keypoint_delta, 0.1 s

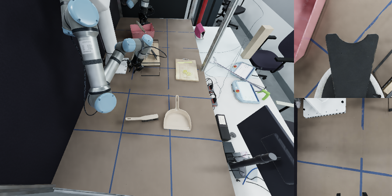R -129 738 771, -43 90 1, 90 43 -3, 36. L -66 713 1516, -21 97 -7, 58 7 -81, 41. Camera 1014, -1 83 56, 100 1 0

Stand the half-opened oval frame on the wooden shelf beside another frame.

R500500500496498500504501500 L541481429427483526487491469
